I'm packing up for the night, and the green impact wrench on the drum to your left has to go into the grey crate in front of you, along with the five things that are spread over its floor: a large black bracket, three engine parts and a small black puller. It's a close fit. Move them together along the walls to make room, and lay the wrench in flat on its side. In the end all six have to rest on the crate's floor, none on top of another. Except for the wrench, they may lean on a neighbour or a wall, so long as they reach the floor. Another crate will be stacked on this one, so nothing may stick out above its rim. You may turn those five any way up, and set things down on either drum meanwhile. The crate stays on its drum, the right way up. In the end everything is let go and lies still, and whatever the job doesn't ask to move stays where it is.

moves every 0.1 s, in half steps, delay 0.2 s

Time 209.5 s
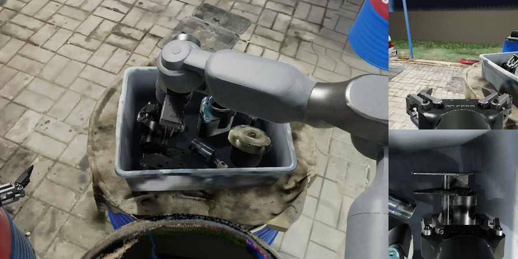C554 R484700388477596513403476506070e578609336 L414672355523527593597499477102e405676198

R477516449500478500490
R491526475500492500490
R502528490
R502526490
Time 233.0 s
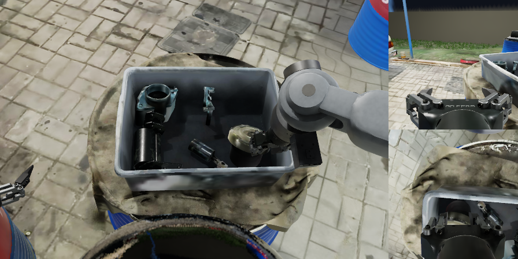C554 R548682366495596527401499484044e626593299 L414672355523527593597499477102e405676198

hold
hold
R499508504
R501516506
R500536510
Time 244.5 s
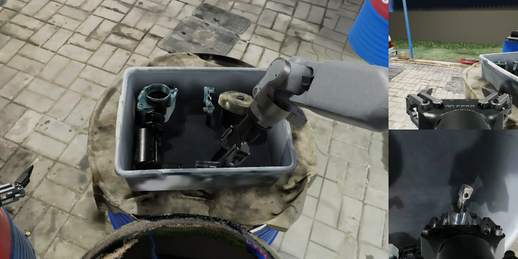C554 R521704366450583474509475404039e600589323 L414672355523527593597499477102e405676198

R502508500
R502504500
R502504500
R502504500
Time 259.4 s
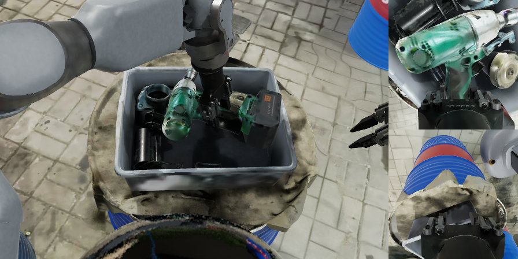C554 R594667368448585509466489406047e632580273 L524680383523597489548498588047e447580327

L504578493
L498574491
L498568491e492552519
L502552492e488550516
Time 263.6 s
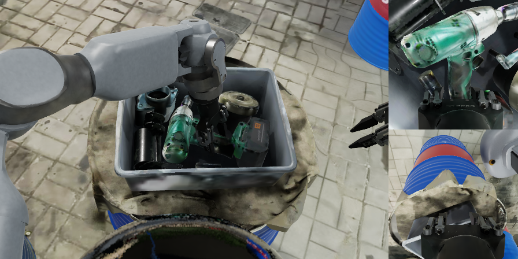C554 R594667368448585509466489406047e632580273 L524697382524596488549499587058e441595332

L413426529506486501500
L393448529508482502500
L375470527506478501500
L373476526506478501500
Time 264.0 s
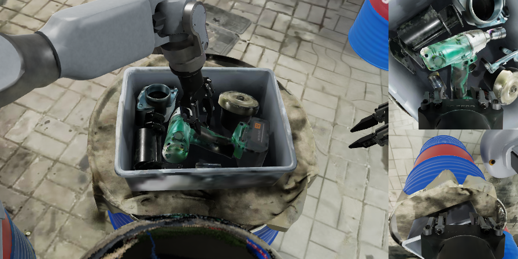C554 R594667368448585509466489406047e632580273 L509678387526596493541495591058e429586327

L371480526508478502500e422466453
L373478526508478500500e430464449
L371480524508478502500
L371480526506476501500
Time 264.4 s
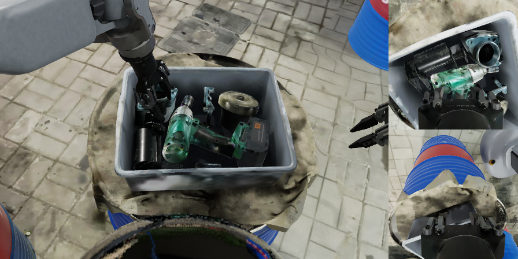C554 R594667368448585509466489406047e632580273 L489672391528596501529491595058e414581319

L391484520504480501500
L403488519504482501500
L434494511504488501500
L453498508502492500500e488488483
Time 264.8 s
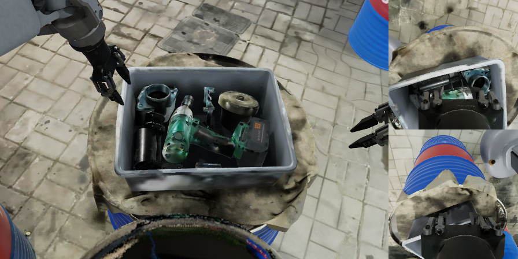C554 R594667368448585509466489406047e632580273 L467667396528596509515486598058e402578311

L473504502e500488492
L479508503
L487508501
L487508501
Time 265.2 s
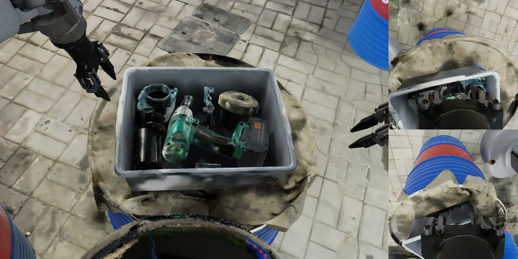C554 R594667368448585509466489406047e632580273 L461665397528595512512485598058e399577308

L487508501
L487506501
L487506501
L491504502
L491504502
L491504502
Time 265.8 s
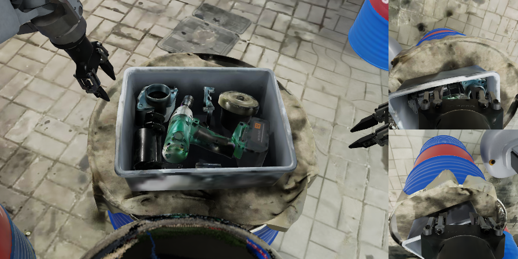C554 R594667368448585509466489406047e632580273 L460666397528595512511485598058e399577308

L491504502
L491504502
L492504500
L496504499
L498502500
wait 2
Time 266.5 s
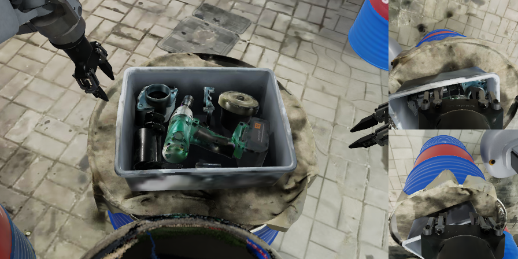C554 R594667368448585509466489406047e632580273 L460666397527595512511485598058e399577308

hold
hold
hold
hold
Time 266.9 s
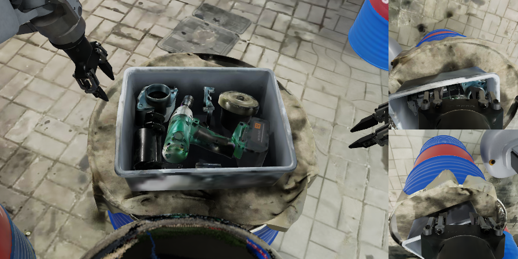C554 R594667368448585509466489406047e632580273 L459666397527595512511485598058e399577308

hold
hold
hold
hold
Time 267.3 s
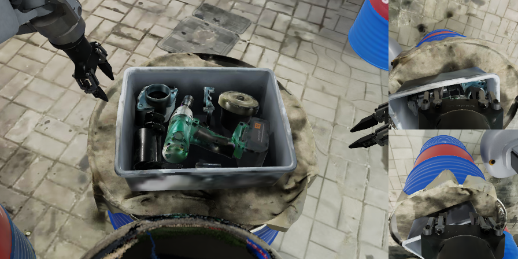C554 R594667368448585509466489406047e632580273 L459666397527595512511485598058e399577308

hold
hold
hold
hold
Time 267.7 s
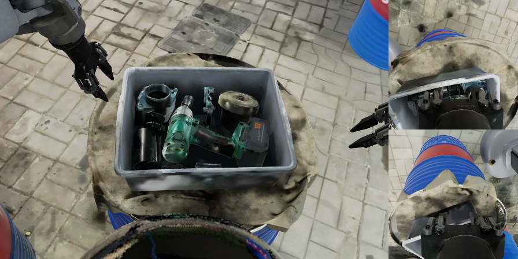C554 R594667368448585509466489406047e632580273 L459666397527595512511485598058e399577308

done
